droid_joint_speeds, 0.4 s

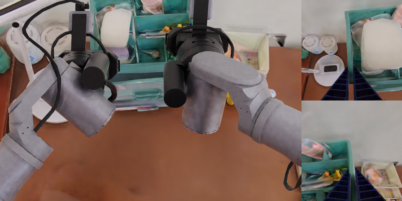R joints -99 -31 92 -58 -43 50 -5, 702 -97 267, 87 -8 -49, -10 -100 -1, 12. L joints -76 38 -49 -68 40 64 45, 659 128 244, 72 -5 -69, -7 -100 0, 10. Camera 190 40 1008, 42 -3 -91, -8 -100 0

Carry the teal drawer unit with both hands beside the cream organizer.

[0.07, 0.08, 0.02, 0.13, 0.05, -0.07, 0.02, 1.00, 0.06, -0.05, -0.03, 0.06, -0.09, -0.10, -0.04, 1.00]
